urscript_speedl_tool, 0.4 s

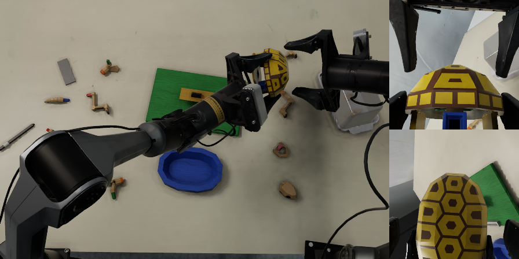R 193 695 368, -73 56 41, 27 77 -58, 99. L 139 699 351, 80 16 58, 29 74 -61, 84. Camera 865, -1 94 33, 100 1 0

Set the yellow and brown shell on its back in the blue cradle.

speedl(in_tool([0.000, 0.000, 0.000, 0.00, 0.00, 0.00]), a=5) # right
rq_move(1) # right
speedl(in_tool([-0.040, -0.043, -0.045, -0.05, -0.31, -0.83]), a=5) # left
rq_move(66) # left
